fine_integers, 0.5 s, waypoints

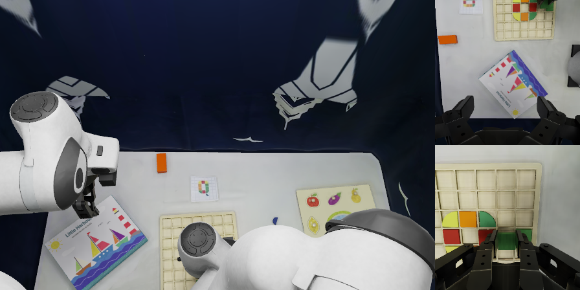R 187 5 44, 0 0 -100, -100 -2 0, 24. L 321 231 298, -3 -1 -100, -100 1 3, 85. Camera -9 -18 1103, 48 -3 -88, -6 -100 0
18731,541,4387,22455,-21932,51,2363,32068,23083,29825,21891,-22117,-241,8492

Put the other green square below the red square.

18874,709,3148,22437,-21965,24,1159,32069,23083,29825,21891,-22117,-241,8489
